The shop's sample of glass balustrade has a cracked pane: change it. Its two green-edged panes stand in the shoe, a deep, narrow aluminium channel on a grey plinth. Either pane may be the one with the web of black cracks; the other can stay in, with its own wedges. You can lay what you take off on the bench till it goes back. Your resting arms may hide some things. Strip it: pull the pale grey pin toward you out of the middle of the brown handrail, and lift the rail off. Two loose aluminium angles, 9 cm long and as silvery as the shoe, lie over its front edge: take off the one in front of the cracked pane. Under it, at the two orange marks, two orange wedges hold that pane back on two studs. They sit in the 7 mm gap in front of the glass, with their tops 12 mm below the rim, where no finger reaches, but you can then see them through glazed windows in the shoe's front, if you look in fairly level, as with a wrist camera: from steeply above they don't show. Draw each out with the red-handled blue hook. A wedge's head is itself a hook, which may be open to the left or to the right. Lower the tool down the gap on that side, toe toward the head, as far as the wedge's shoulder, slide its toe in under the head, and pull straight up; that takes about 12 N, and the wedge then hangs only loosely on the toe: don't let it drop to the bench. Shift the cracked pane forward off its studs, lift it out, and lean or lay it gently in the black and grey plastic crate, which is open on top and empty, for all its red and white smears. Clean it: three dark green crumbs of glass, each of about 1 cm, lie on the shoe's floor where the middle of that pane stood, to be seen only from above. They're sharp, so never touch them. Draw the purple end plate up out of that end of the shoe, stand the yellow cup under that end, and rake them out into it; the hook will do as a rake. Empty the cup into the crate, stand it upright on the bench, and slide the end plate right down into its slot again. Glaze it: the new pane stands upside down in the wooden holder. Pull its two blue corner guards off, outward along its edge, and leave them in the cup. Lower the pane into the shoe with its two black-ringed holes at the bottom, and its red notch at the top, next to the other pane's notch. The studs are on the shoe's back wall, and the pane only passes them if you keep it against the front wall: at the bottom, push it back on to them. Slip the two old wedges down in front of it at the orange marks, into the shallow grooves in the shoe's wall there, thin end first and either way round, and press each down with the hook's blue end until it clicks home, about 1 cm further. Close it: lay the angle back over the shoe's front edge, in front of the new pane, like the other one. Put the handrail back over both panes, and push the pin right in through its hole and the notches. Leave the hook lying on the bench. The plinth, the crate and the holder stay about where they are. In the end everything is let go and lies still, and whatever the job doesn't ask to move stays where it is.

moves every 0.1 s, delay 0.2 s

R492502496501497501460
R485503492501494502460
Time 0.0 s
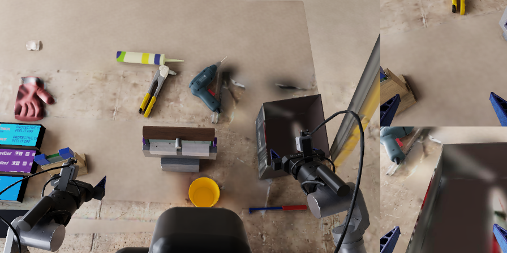C565 R583747352480559578597504522104e608717236 L420748330520561576596503473103e402718214

R470508485500488502460
R458510481499482502463
R449514478496477501475
R446515478494474499491
R445515478490472496500
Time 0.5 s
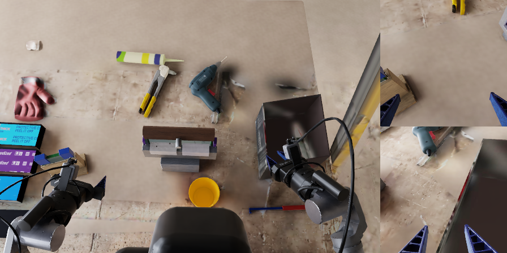C565 R562752343455560566585507552033e609716240 L420748330520561576596503473103e402718214

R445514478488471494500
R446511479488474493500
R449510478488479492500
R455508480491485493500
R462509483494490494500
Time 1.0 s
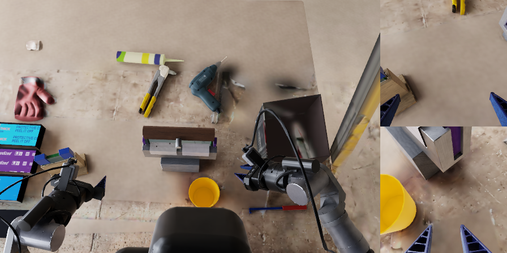C565 R536758331441575529557514581033e610713256 L420748330520561576596503473103e402718214

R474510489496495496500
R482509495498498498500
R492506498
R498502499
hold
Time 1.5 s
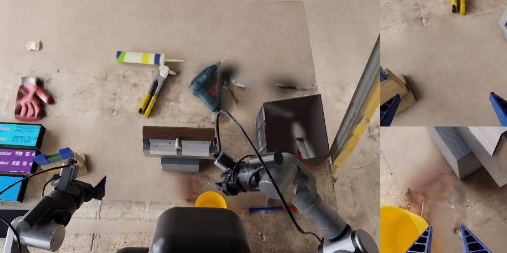C565 R524762326444581519551516585033e604715267 L420748330520561576596503473103e402718214

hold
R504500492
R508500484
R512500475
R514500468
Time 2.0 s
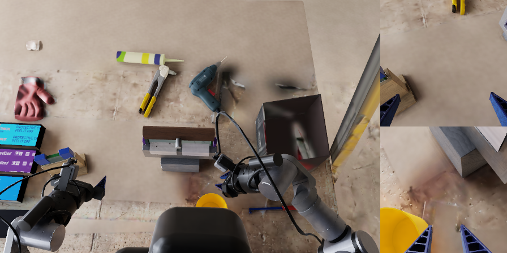C565 R526763323444581519551515585033e606715264 L420748330520561576596503473103e402718214

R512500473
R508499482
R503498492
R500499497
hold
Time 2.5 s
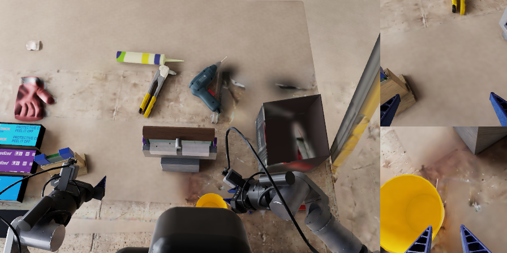C565 R531763313444581519551516585033e611713254 L420748330520561576596503473103e402718214

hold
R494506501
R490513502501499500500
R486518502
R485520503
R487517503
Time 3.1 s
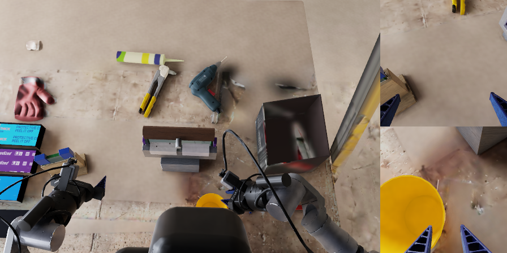C565 R528767314445581519551515585033e609715254 L420748330520561576596503473103e402718214

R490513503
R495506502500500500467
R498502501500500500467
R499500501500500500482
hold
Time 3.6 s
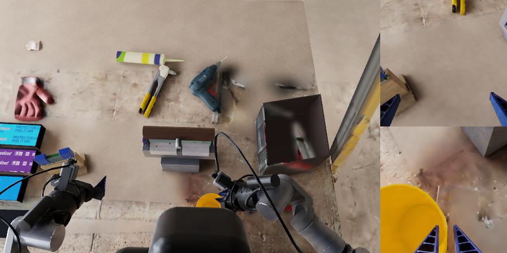C565 R524773315444581519550515585005e605719255 L420748330520561576596503473103e402718214

hold
hold
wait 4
R500489500 L503493500498503496460
R500477500 L506485499497505492460
R513481520502497501496 L509468502495507489460
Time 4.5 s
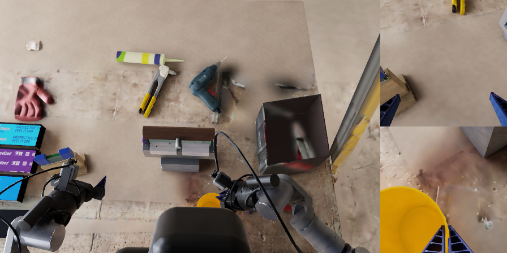C565 R524772314445581518551516585005e605718257 L421747329524562575596499470090e399716217

R526493539502495501496 L517456503492509485470
R536499554499498500496 L522446508491507487483
R535497558497498501496 L527444509489504490494
R531494560498502500496 L534446511490502495500
R524492560500505499496 L538450513490499498500
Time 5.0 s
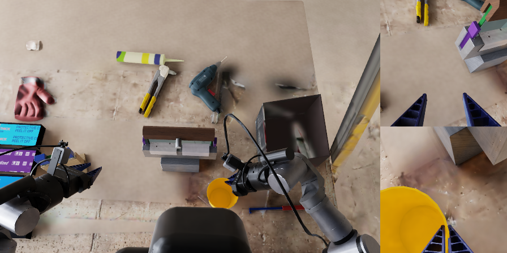C565 R537767336442581513544517588005e604713269 L434721331548565559588469463042e385698236

R511505541502505499496 L538460512491498502500
R503520522502504499496 L535469512492497505500
R496519514 L527480509495497504500
R494509518 L518487506497497504500
R491501522 L514492504497497503500
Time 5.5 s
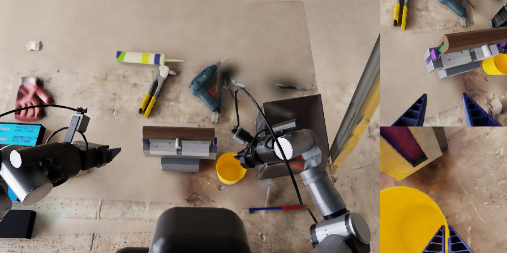C565 R541772352445581518550515585005e598711280 L451705337543574552590467472042e379673257

R491500522 L511493505498497503500
R491499523 L509496503498498503500
R491499523 L508495503499499503500
R493500520 L509496503
R494501516 L509496503499499501500
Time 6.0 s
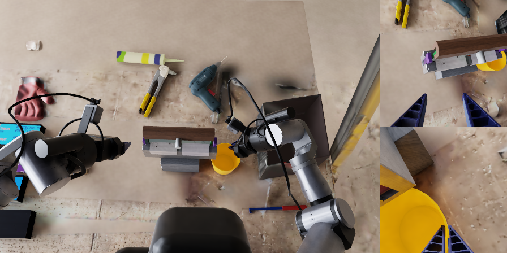C565 R536772363445581518550515585005e590710288 L457702338537579550593470478042e383659266

R498501509501501500526 L513496504498497504500
R499499503501501500526 L520494506498496505500
R500499501500500500517 L536497509499494509500
R501500500 L547501512499491514500
L555514508502493515500
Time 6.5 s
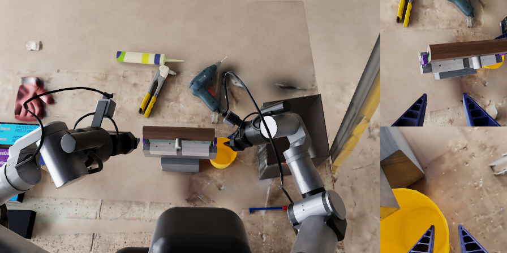C565 R534772367445581519550515585029e586709292 L468701342522584550598481490042e398664288

L555526507505493514500e575488543
L543536502506496511500e554492525
L529537502508499507500
L516532500506501504500
L508524499503502502500
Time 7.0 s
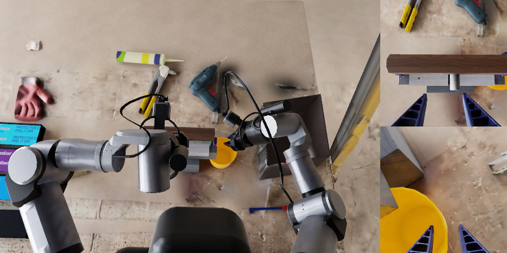C565 R534772367445581519550515585029e586709292 L490714346502581559600498498042e423663308

L503512499e502493500
L501504498e500489499
L499498501
hold
hold
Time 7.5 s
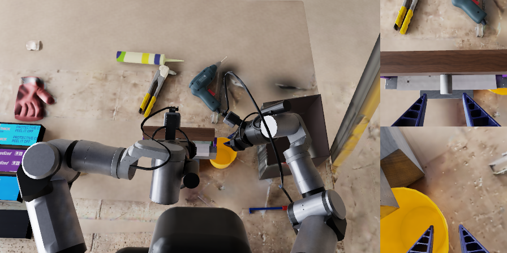C565 R534772367444581519550515585029e586709292 L492720346502579561600500497042e427665309

L501509503
L501519506
L501527506
L501528506e502505501
L500523505e501501500
L499517506
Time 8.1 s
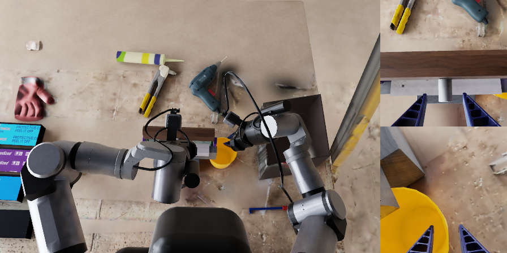C565 R534772367444581519550515585029e586709292 L493730348502579561600500496042e427668310

L499509503501499500460
L500504500500500500460
L500500500500500500472
L500501500500500500483
L500501499500500500483
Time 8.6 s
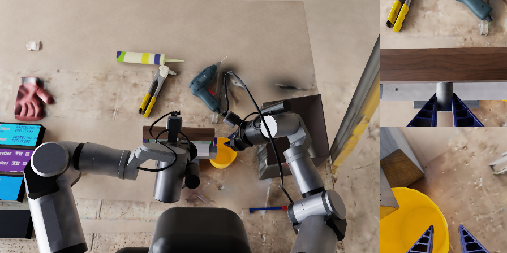C565 R534772367444581519550515585029e587708292 L492734350502579562600500497018e427669310

L500501499500500500483
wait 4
R506492498 L500500495
R512484496 L500500490
R513469494503494502531 L499500480
R510458490505488505531 L499500472
R500449489507484506517 L492498470500497500490
R489446487508481506500 L486495471501492499490e504484499
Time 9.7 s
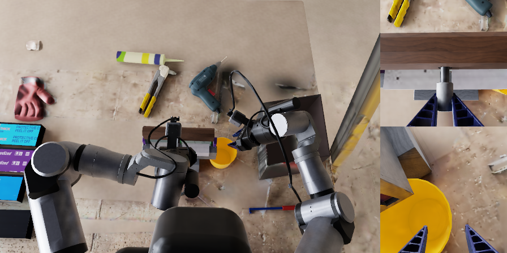C565 R539760364440578516541514590058e591706291 L492734342501579562600500498018e426668309

R482443488508483505500 L467497480494485494490e476482491
R481443488507486503500 L447501489488480491490
R476444488506490500500 L442514495486481490490
R474445488505494498500 L445526495485485490490
R467450490503500494500e496469515 L449539500490489496490
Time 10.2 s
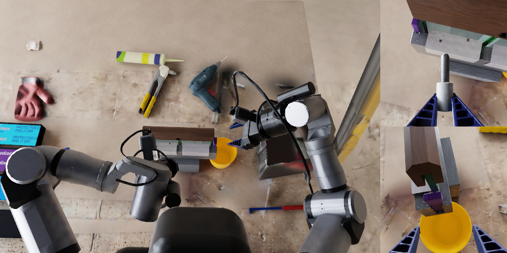C565 R530732356432573506514505599060e593697294 L472736332496587549596491525018e414666303

R462455493501505490500e489461521 L455546507496494501490
R452473500500502486500 L465555509500498505490
R446490507500500485500 L471559514504500508490
R453504508500493491500 L483562514504502507490e506547501
R466510509501486497500 L488562516504501506490e510550501
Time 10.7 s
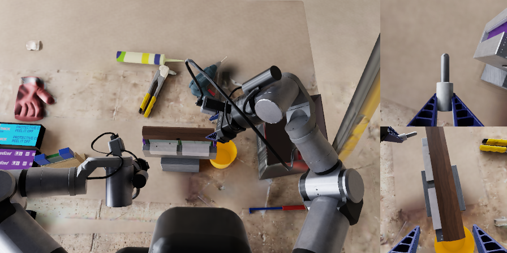C565 R508714354446584509518501598060e584683304 L451761336489589544594494534018e399675293

R481514508500491500500e482491506 L494552511502500504490
R487511504500495501500e492493503 L496542506501500503490
R497507503 L498527504
R498502501 L498518500
R498499500 L500507502500500501523
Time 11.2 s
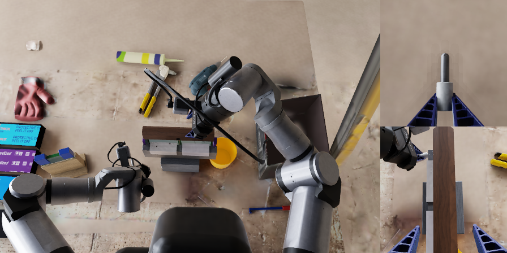C565 R498719357447585502502499600060e572678309 L448785341484586548595499532018e403692294

L500502501500500500523
L499499502501500500517e499504497
L499499502
hold
hold
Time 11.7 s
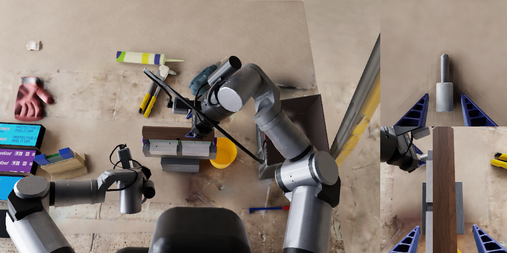C565 R498719357447585502502499600060e571679309 L448787341484586548595500532038e403695293

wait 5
R495509500
R491517499
R489523498
R488523499
R489520499
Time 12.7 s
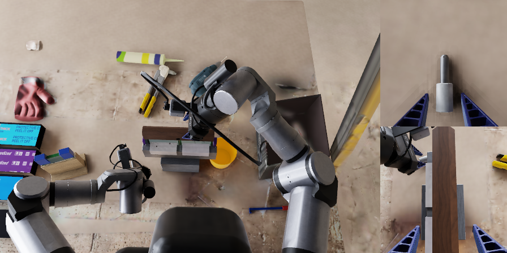C565 R495724356447585502502499600060e570681309 L448787341484586549595500532038e403695293

R492517500
R497509501499500499460
R501504500499500499460
R501500500500500500460
R501500500500500500469
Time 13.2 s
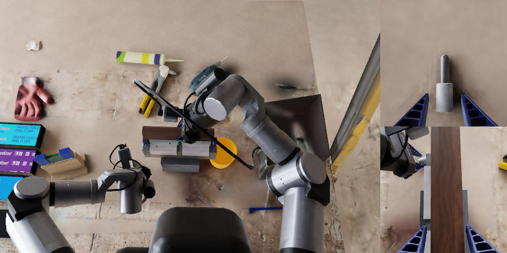C565 R491730356447585501502500600032e567684309 L448787341484586549595500532038e403695293

R501500500500500500469
R501500500500500500469
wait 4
R501492500 L500489498
R501485500 L500479496
R498473499502503501490 L499461497503506500540
R497467499503506502490 L496449497506512501540
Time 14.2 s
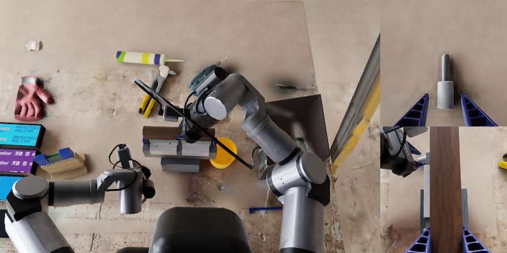C565 R491728356448585501502500600032e569684309 L448783340484586549595500532038e400691291

R496474495507511506490 L495441500510517497540
R496484492510517509490 L496438502512520493532e458456456
R500496484512516511490 L499437503511517489520e463453447
R501497480515513514490 L504438504510513485508
R509502475516510515490 L510439507508510484500
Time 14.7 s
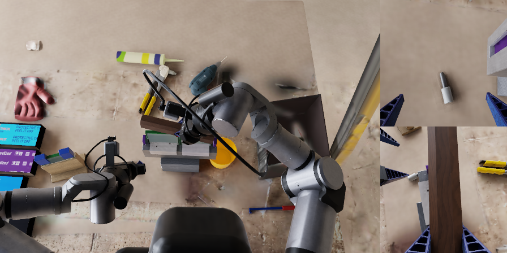C565 R491718353439574530532488594032e584689300 L446749342511574566599485500102e386670276

R513504470517507516490 L514441508505507484500
R519508466516503516490 L525442512503504486500
R524511462514500515490 L531446514501502490500
R530515464512498511490 L545455513499502495500
R532516464510496508490 L552465512497500499500
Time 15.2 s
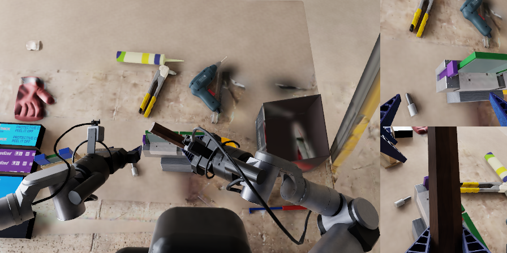C565 R499720340427544552546474585032e605700278 L456723346534566568592463490102e385657267

R534517469507495505490 L561481507496500503500
R534519470504494503490 L563494504496500507500e551531577
R536520472502495501490 L561511496495501509500e564531570
R537523472500495499490 L557522493494499509500
R539525471499494496490 L548535488493499512500
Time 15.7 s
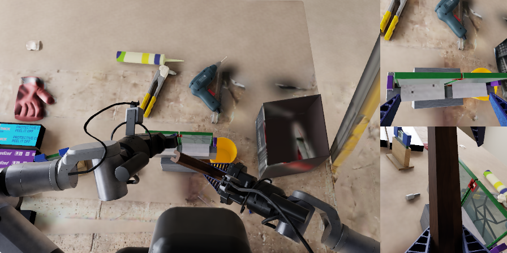C565 R517728323418530549539467586032e622686250 L486717349527574562595470493102e403666294

R542527471498493494490 L541541486493500514500
R544530469496492492490 L527540487494500515500
R546532468494493490490 L517536490494499514500
R546534469492494488490 L507526497496499511500
R545535470491494487490 L502518501497499508500
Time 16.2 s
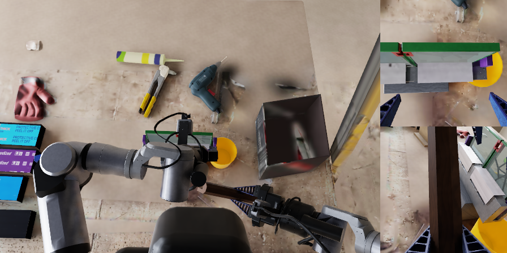C565 R538743307416542535523469592032e624659249 L506736343508585552600493496102e433673311

R543536472490494486490 L499509501498499504500
R541538474489495484490 L499503500
R534534479490496485490 Le500488500
R527530484491497487490 Le500486500
R520527488492498489490 L499499502
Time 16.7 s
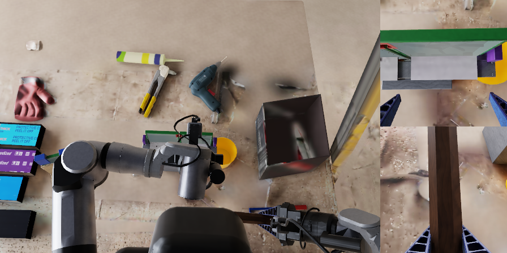C565 R561763291430570515506485599032e623655248 L507741342502587550600500497102e441674312

R516525491493498490490
R511523494493498490490
R508522496494498491490
R504522498496498493490
R502524499496499495490 Le499492500
